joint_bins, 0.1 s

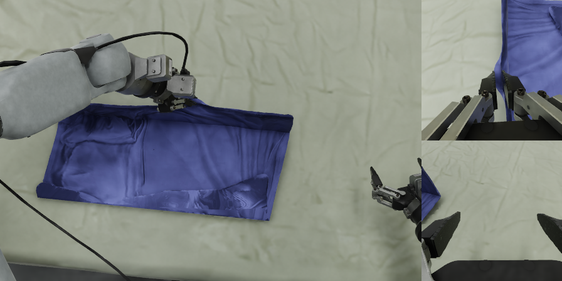R joints -94 59 44 106 23 -20 -20, 422 -332 148, 78 22 -58, 27 -96 1, 100. L joints -21 -54 94 -74 -51 6 33, 529 97 131, 10 -47 -88, -99 -5 -9, 9. Camera 145 28 1304, 25 2 -97, 8 -100 0

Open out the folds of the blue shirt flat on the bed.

128 128 128 128 128 128 128 255 133 122 122 142 129 130 135 0
